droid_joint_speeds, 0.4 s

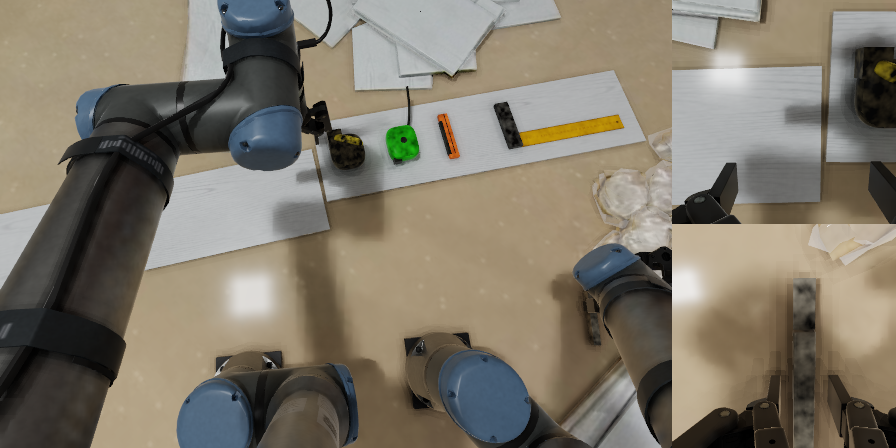R joints -143 -88 -143 -40 90 -46, 94 -546 27, 1 0 -100, -14 -99 0, 34. L joints -90 -90 -114 -66 90 -8, 457 62 172, 0 0 -100, 11 -99 0, 87. Camera 146 8 761, 24 -2 -97, -10 -100 0

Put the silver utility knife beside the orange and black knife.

[0.00, -0.06, -0.02, 0.08, 0.00, 0.00, 0.65, 0.00, 0.00, 0.00, 0.00, 0.00, 0.00, 0.00]
